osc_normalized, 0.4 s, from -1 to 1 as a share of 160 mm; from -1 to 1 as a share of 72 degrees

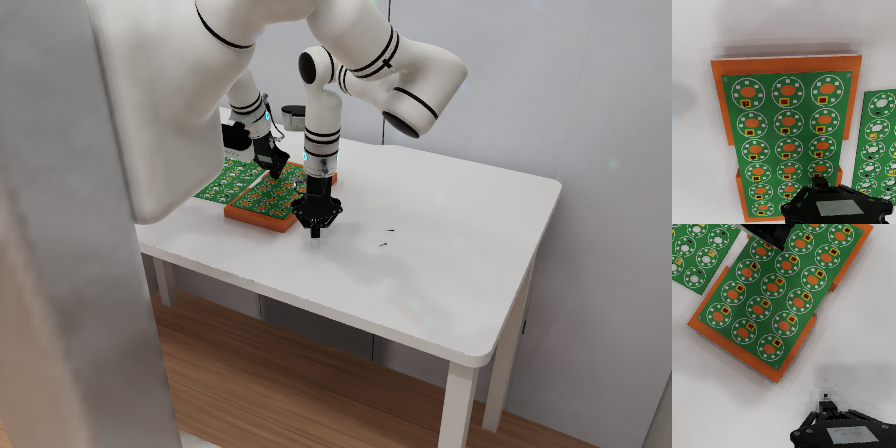R 264 -121 20, 5 10 -99, 57 -82 -6, 2. L 402 45 36, 42 0 -91, 0 100 0, 1. Camera -561 -571 642, 75 37 -54, 44 -90 0

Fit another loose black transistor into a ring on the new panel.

[0.215, 0.064, 0.181, 0.245, -0.151, 0.374, 1.00, -0.002, 0.003, 0.015, 0.000, 0.000, 0.000, 0.47]
